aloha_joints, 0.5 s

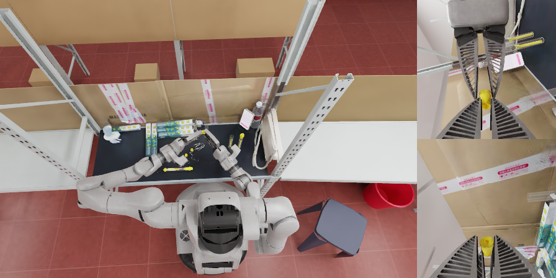R joints -95 2 -3 -107 87 -33 17, 504 23 236, 80 57 19, 11 18 -98, 27. L joints 5 80 115 -118 47 6 35, 501 59 239, 59 -81 -8, 17 21 -96, 15. Camera -173 45 1453, 46 -2 -89, -5 -100 0
[0.083, 1.402, 2.002, -2.059, 0.823, 0.109, 0.605, 0.13, -1.663, 0.030, -0.059, -1.870, 1.523, -0.583, 0.303, 0.23]

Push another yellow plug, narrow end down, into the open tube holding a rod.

[0.083, 1.402, 2.002, -2.061, 0.822, 0.112, 0.605, 0.09, -1.666, 0.035, -0.060, -1.875, 1.514, -0.573, 0.295, 0.14]
